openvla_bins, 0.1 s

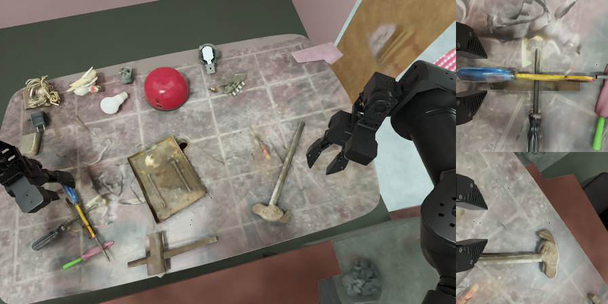R 256 38 683, -13 60 79, -92 -37 14, 42. L -489 112 731, 1 34 94, -77 60 -21, 45. Camera 774, 0 -34 -94

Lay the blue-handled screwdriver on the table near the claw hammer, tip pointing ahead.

128 128 128 128 128 128 102 128 129 129 128 128 128 105
